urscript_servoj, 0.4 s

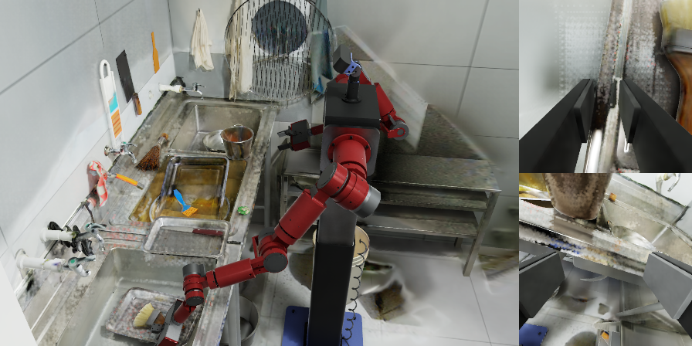R joints 52 -92 77 115 -51 -16 -155, 288 -427 199, 92 1 -39, 13 -95 30, 78. L joints -125 -75 84 -38 -20 46 20, 574 652 27, 50 1 -87, 4 -100 1, 23. Camera 110 1553 1364, 12 -82 -56, -99 -14 0
servoj([0.9124, -1.6108, 1.3404, 2.0110, -0.8894, -0.2731, -2.6990]) # right
rq_move(1) # right
servoj([-2.1773, -1.3032, 1.4618, -0.6569, -0.3532, 0.8011, 0.3480]) # left
rq_move(179) # left

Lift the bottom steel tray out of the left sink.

servoj([-2.2186, -1.2580, 1.4221, -0.6512, -0.4788, 0.9014, 0.4245]) # left
rq_move(255) # left
